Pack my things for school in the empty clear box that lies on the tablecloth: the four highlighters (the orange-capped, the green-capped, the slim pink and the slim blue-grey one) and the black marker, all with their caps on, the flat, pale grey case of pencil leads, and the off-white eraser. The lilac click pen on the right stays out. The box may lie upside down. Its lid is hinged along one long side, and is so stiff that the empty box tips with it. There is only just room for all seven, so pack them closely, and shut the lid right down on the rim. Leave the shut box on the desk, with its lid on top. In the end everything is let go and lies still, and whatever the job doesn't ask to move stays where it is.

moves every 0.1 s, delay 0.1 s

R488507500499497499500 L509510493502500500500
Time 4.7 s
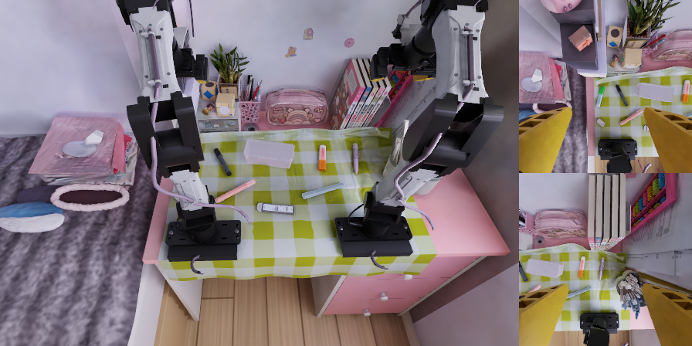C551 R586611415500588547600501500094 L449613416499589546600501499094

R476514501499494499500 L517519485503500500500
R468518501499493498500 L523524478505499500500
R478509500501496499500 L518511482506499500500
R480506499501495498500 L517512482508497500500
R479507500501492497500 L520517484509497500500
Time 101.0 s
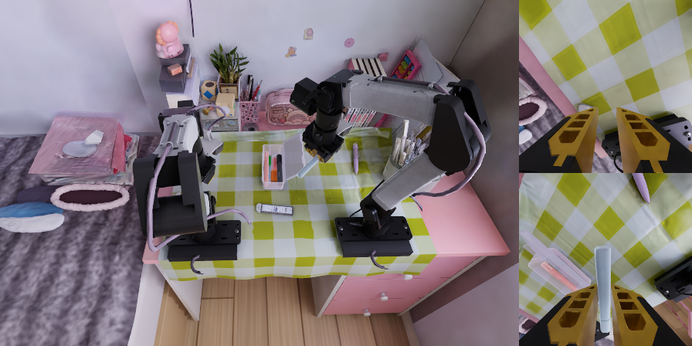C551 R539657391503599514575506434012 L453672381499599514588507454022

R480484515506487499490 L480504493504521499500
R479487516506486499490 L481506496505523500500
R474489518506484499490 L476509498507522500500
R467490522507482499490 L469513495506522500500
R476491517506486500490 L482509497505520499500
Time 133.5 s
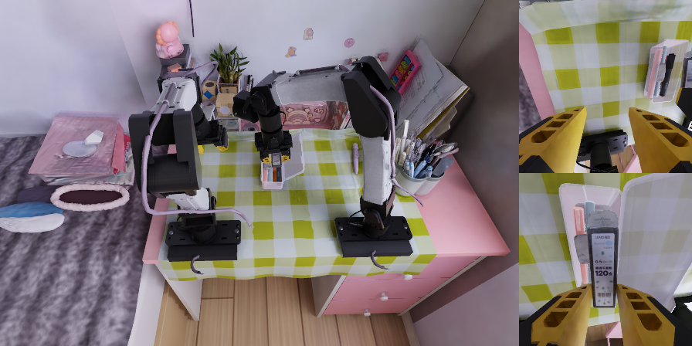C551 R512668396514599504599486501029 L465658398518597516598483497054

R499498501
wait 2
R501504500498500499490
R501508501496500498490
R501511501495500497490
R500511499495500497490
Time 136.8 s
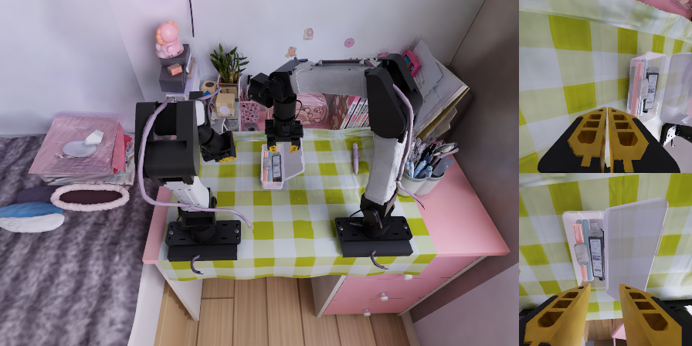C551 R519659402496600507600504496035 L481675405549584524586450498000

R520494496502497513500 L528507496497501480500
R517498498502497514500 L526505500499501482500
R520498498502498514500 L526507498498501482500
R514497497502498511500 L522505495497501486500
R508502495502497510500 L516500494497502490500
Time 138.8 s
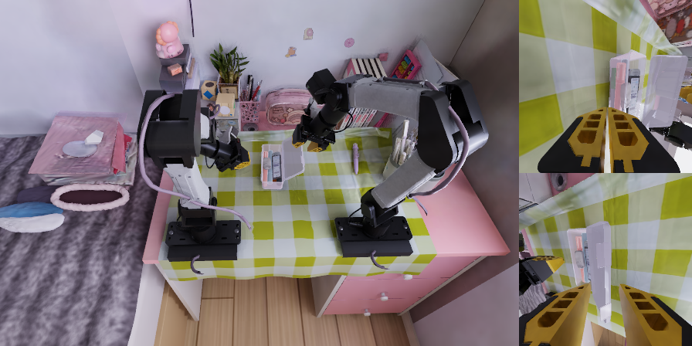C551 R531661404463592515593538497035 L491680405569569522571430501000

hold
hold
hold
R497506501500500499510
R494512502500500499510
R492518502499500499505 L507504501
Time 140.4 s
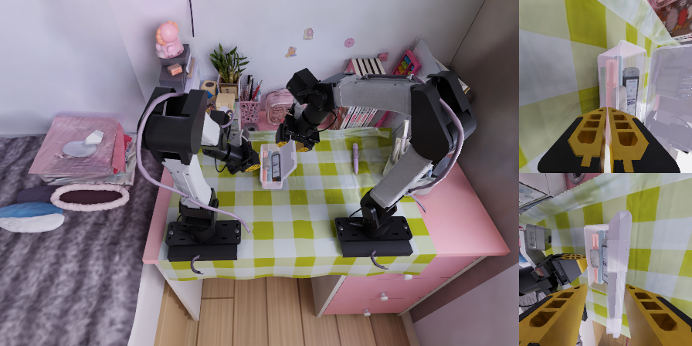C551 R518660403462591514592538499044 L499683404570568521570429498000

R475499505 L498503502
R475501504 L498501502
R474502505 L499500502
R476504506 L499499502
R478506506 L500499502
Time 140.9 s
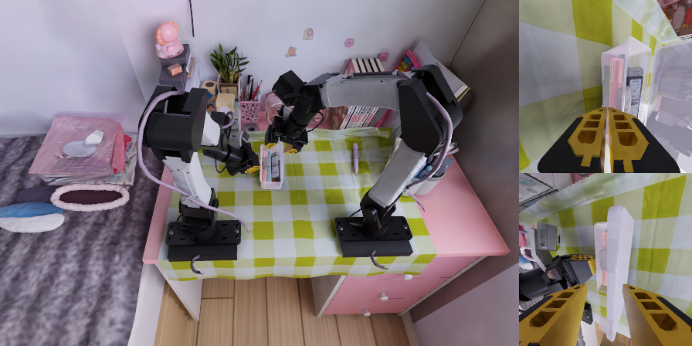C551 R510662403462592513592538499044 L499684404569569521571430499000

R479508505 L488490500
R480509505 L476481498
R483507505 L477476503505501500500
R485509504 L477467510512504498500
R485511504 L476466507511505498500
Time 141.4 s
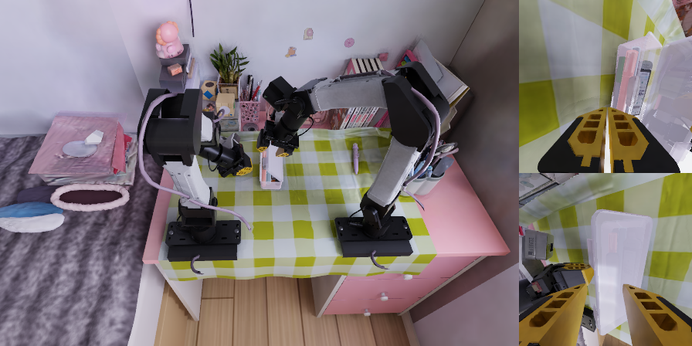C551 R505666403462591513592539498044 L491681401567572517572431508000

R487512504 L478469506511505498500
R491513502 L481471507513505499500
R493513501 L483474507512505499500
R495513499500501497500 L485476506511505499500
R497514498499501497500 L488478507511505499500
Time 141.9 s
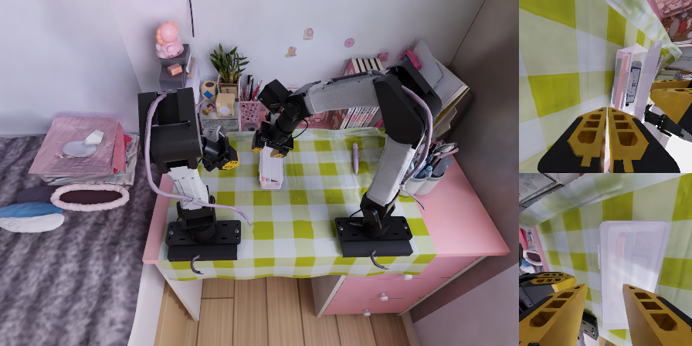C551 R502668405460590515591540499044 L481674400568572517572431507000

R498515497499501496500 L490481506510504499500
R499515497499501496500 L492484505509503499500
R499514497499501496500 L495486505508503499500
R500515497498501496500 L498488506507502499500
R500517497498501496500 L499489506506502499500
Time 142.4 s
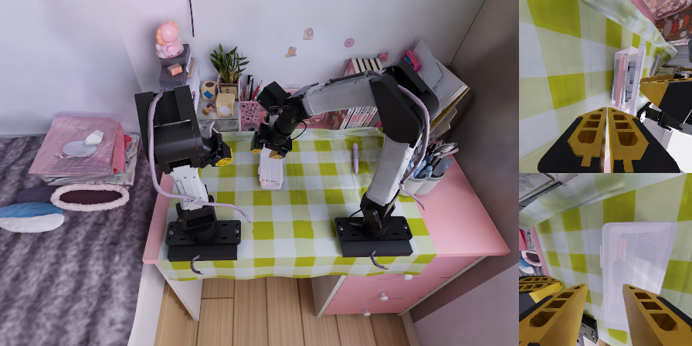C551 R501670405460590515591540499044 L478671401568571519572431502000

R500519497499501496500 L500490505505501498500
R500518496499501497500 L500490505505501498500
R501516496498501496500 L500491505505501498500
R501513496498501496500 L501491505505501498500
R500511496498501496500 L501492504504500498500
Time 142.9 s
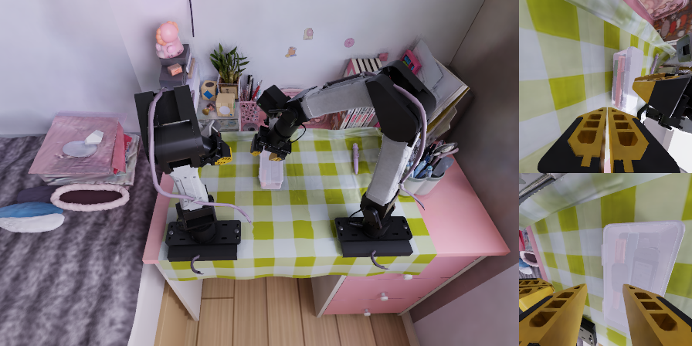C551 R501673405460590515591540499044 L478670401568570520572430500000

R500510497499501497500 L501494502
R500510497499501497500 L500496502
R500510496499501496500 L500497501
R501509497499501497500
R501509497498501497500
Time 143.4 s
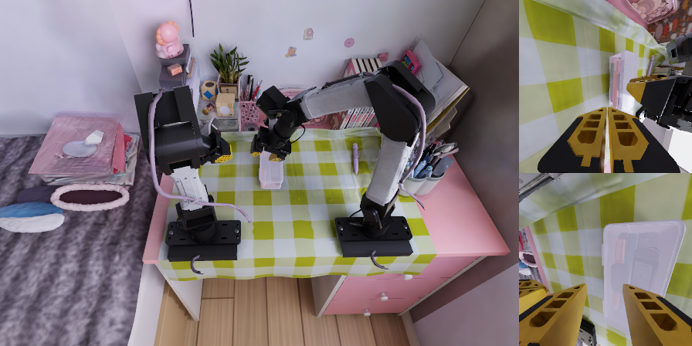C551 R501673405461591516592540499044 L478669402569569521571429498000

R501509497498501497500
R501509497498501497500
R501509497498501497500
R501494497498500498500 L500501500500500501540
R502480496498500498500 L500501500500500501540
R512470497 L500501500500500501523
R518461502
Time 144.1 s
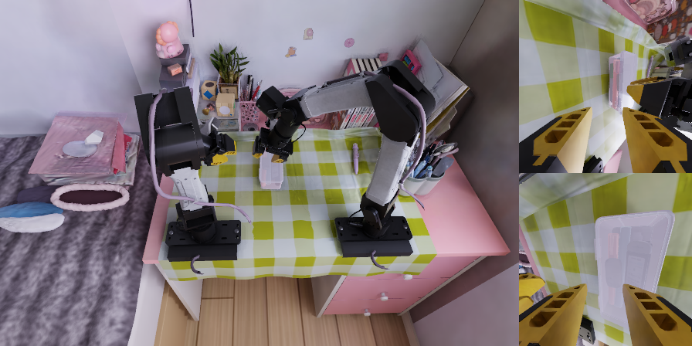C551 R505673402467594511594533496044 L478668402569569522571429498039

R516457506505500505500
R522460509505500505500
R527467506504499504500
R530471505504498504500
R521477502504497504500
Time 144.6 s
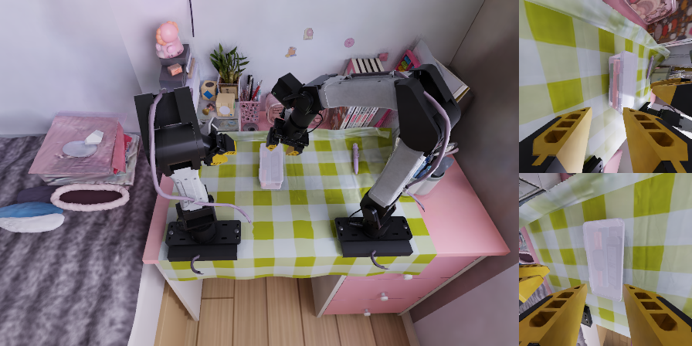C551 R516661403466593514593535494044 L478669402569569522571430498039

R519484499502497502500
R518488497500497501500
R519489498
R516488498502498502500
R513489498502498502500
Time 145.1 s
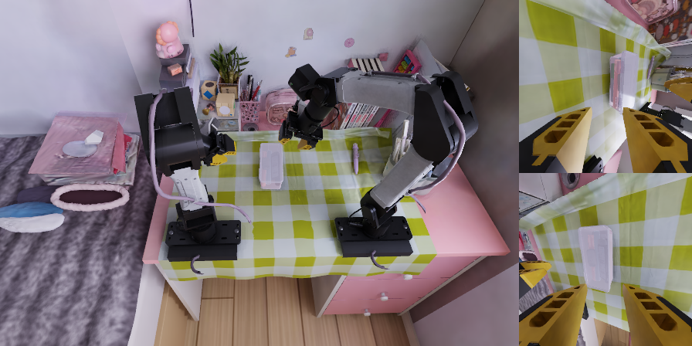C551 R523657403465593515593536495044 L478669402569569522571430499039

R512490498501498502500
R511491498
R510492498
R509492498
R509492498
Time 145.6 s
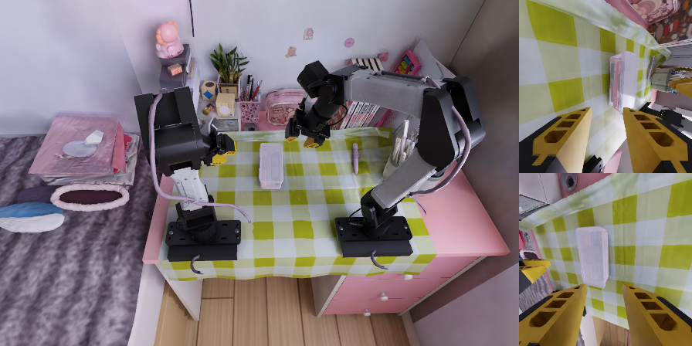C551 R527655403465592515593536496044 L478669402569569522571430499039

R506493498
R504494498
R503495498
R503495498
R503495498
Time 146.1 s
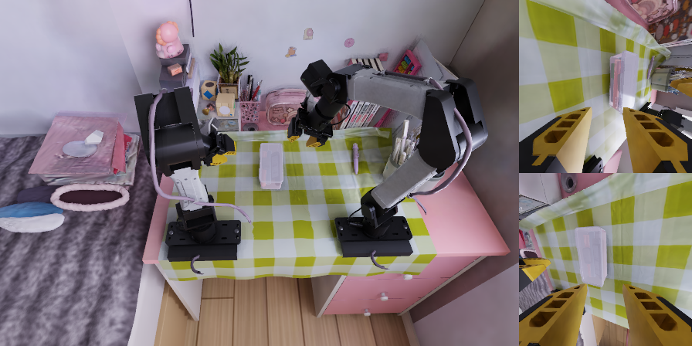C551 R528655403464592515593536497044 L478669402569569522571430499039

R502495498
R501496499
R501498499
hold
hold
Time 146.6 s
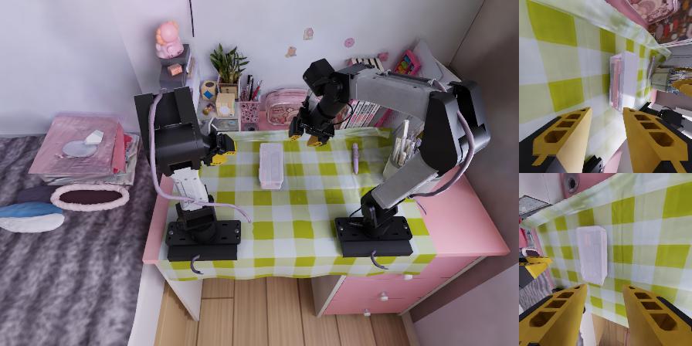C551 R529654402463592515593538497044 L478669402569569522571430499039

hold
hold
hold
hold
hold
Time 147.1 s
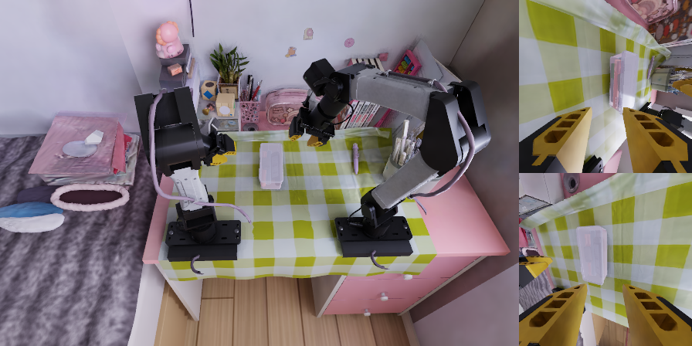C551 R529654402463592515593538498044 L478669402569569522571430499039

hold
hold
hold
hold
hold
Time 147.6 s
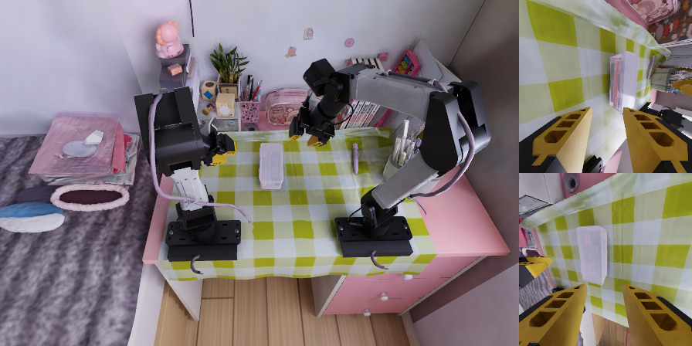C551 R529654402463592515593538498044 L478669402569569522571430499039

hold
hold
hold
hold
hold
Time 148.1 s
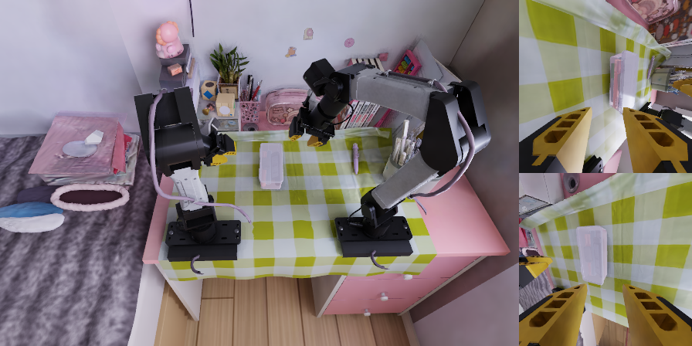C551 R529654402463592515593538498044 L478669402569569522571430499039

done
